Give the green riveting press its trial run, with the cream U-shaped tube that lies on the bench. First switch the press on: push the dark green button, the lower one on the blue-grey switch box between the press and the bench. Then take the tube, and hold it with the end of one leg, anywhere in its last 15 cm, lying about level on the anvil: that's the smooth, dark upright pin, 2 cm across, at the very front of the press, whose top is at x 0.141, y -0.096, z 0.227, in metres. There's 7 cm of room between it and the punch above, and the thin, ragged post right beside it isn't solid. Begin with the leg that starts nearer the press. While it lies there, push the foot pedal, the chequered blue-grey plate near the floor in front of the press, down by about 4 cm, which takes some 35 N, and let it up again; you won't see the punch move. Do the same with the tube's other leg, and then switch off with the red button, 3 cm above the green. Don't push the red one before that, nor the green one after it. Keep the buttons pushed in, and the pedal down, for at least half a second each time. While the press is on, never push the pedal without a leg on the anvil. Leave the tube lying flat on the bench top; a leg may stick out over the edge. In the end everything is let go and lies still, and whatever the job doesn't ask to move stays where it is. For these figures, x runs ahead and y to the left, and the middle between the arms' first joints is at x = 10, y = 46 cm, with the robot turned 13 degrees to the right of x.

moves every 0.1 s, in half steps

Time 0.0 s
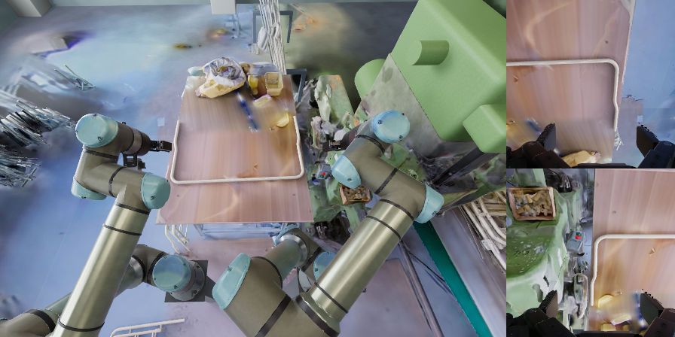C557 R573666380498588548400500495088 L410663378501587550400500500087

R496490482496510502460
R493480466494522505460
R491466447491534507460
R492460438489538509467
R496456432487540511482
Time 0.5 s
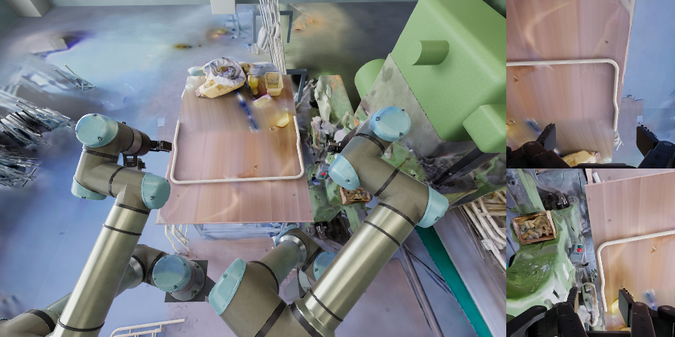C557 R572660370502591542401495516044 L410663378501587550400500500087

R500458430487542511493
R502458432487542509500
R504458431487542509500
R506458433489540509500
R508460433489540509500
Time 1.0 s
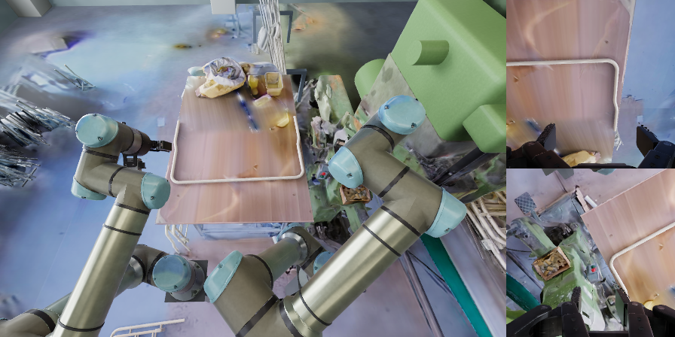C557 R573651355507595531413491548040 L410663378501587550400500500087

R510460435489542509500
R512460435487542509500
R516460436487542509500
R519460438487540509500
R521460438487542511500
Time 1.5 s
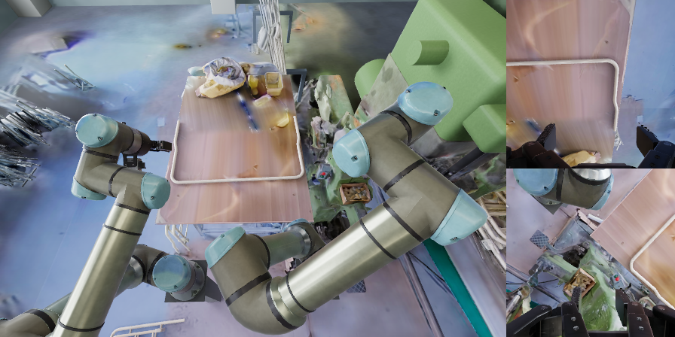C557 R576642340508598519433491574040 L410663378501587550400500500087

R523460438487542511500
R529458437487542511500
R534456437487540509500
R544450430487540509500
R549444423487540509500
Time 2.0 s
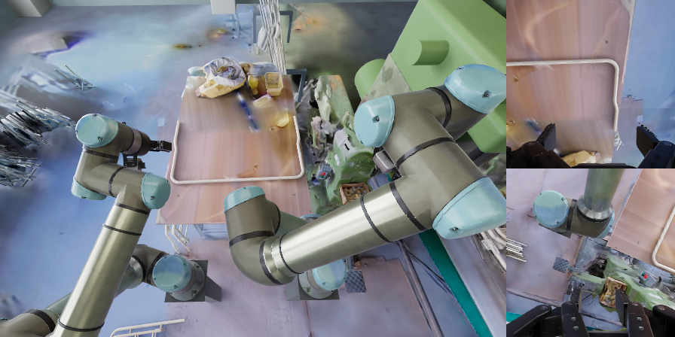C557 R582633327505600508458495591040 L410663378501587550400500500087

R555438415489538509500
R558436412491532509500
R553440419494522505500
R546448428496514504500
R524470458498506502500
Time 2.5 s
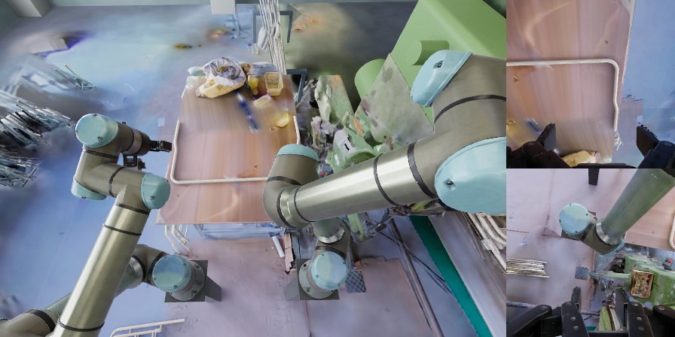C557 R595618307500600500481500598040 L410663378501587550400500500087

R510488481
hold
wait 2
R506502497
R523510490
R550520475
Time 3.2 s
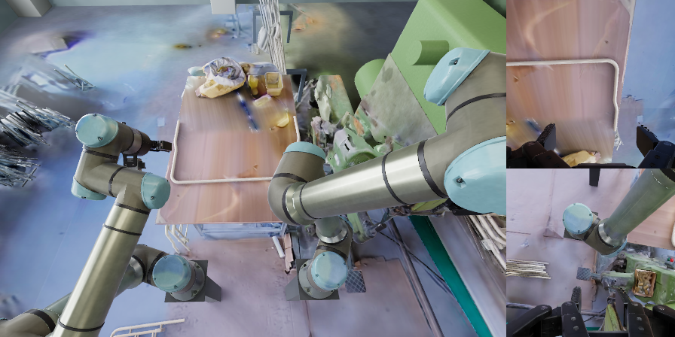C557 R598619305500600500481500598040 L410663378501587550400500500087

R581534461502500502500
R604550449
R623568437504500504500
R634586428
R641606417506500503500
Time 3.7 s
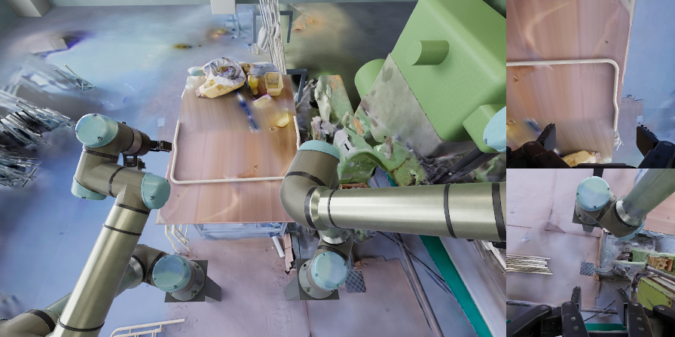C557 R623633292498600502481497598040 L410663378501587550400500500087

R641630413506500503500
R638652407506500503500
R628672408506498503500
R614690409506498503500
R595706415509500505500
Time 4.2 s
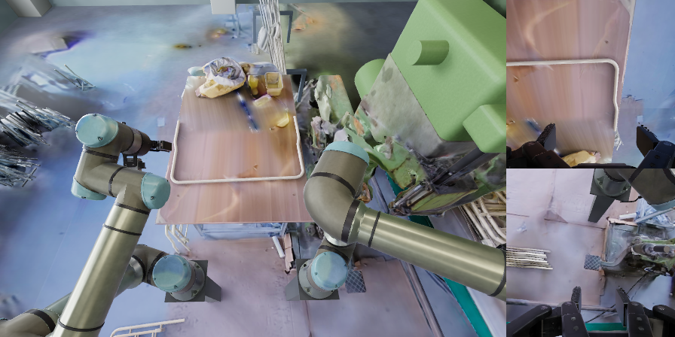C557 R652670271494600507481492598040 L410663378501587550400500500087

R574718425506500503500
R552724435508500503500
R529726447506500503500
R509722461508500503500
R488714477508500503500
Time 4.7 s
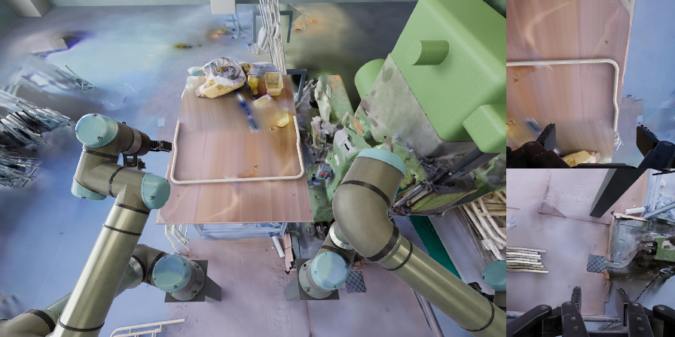C557 R660721258491599513481485597040 L410663378501587550400500500087

R471700491508500501500
R456684504506500501500
R447666515506500501500
R442646523506500501500
R442626529506500501500
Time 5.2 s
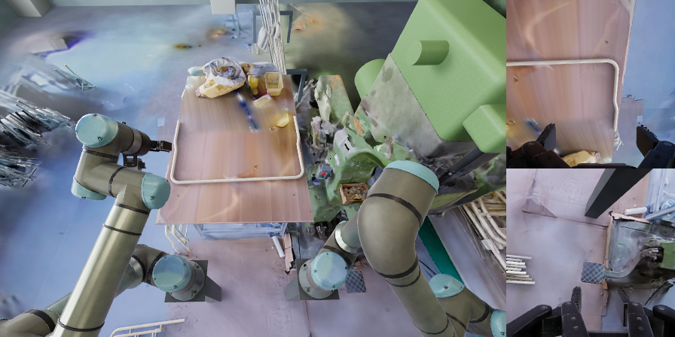C557 R650760261490598518481480596040 L410663378501587550400500500087

R443604533506500501500
R449584533
R456562528
R468544523502500500500
R481526514
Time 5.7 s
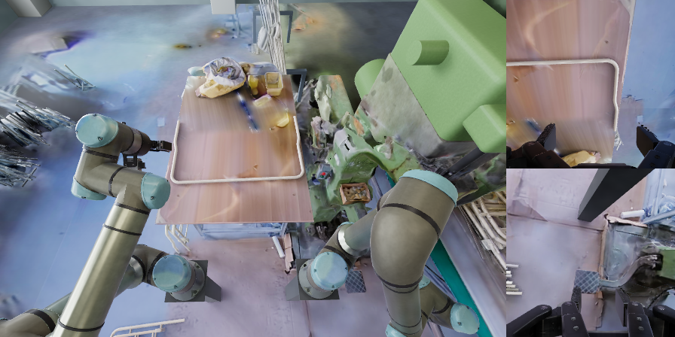C557 R639776267489597521481477596040 L410663378501587550400500500087

R493512507
hold
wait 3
R504500498
R511504493502498502500
R525510484504494502500
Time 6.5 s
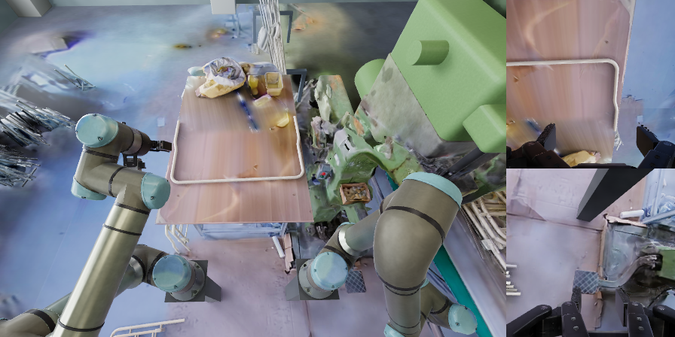C557 R640777266489597522481476595040 L410663378501587550400500500087

R540518478506488503500
R552528473507484505500
R566540470507480507500
R573554467509478507500
R581570467511476507500
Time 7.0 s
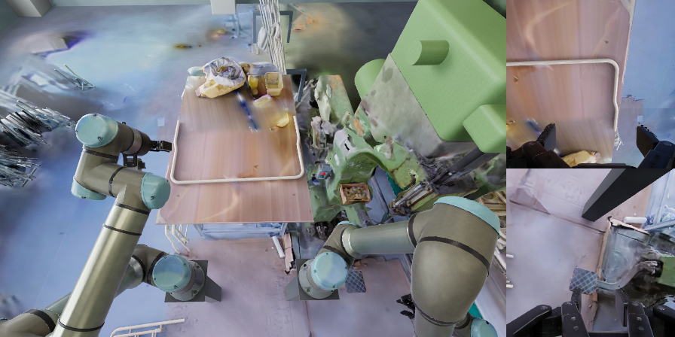C557 R654786260482595525469470590040 L410663378501587550400500500087

R586588470513474509500
R590608476513472511500
R591628484513470511500
R586648494513468511500
R577668505515468511500
